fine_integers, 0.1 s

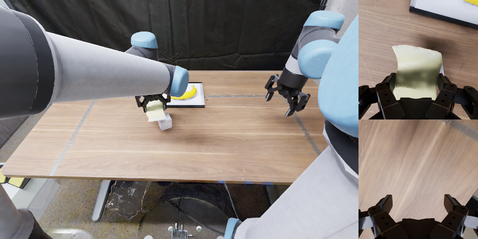R 505 -330 174, 0 0 -100, -89 -46 0, 85. L 558 138 107, 0 0 -100, 23 -97 0, 68. Camera 27 18 616, 68 2 -73, 2 -100 -1
50458,-32980,17376,-26809,16367,74,8461,55844,13811,10717,31174,3648,-32,6758

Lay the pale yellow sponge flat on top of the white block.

50465,-32968,17373,-26806,16365,75,8467,56415,10717,9585,31172,3648,-95,2740
